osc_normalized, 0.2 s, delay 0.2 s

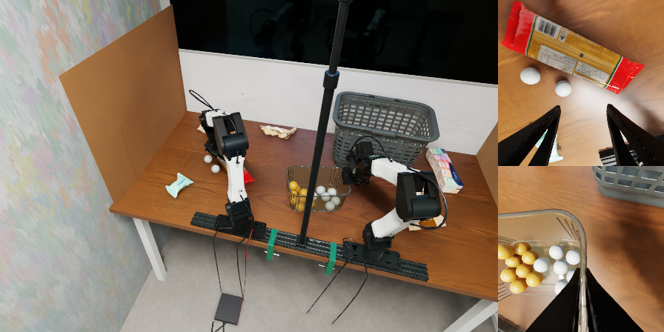R 279 -135 122, 46 26 -85, 28 -95 -13, 7. L 288 415 119, 20 -9 -98, -39 -92 0, 60. Camera -691 41 1022, 71 18 -68, 25 -97 0

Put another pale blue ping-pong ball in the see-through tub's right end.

[0.000, 0.000, 0.000, 0.000, 0.000, 0.000, 1.00, 0.009, 0.057, -0.046, -0.007, 0.007, -0.005, -0.23]
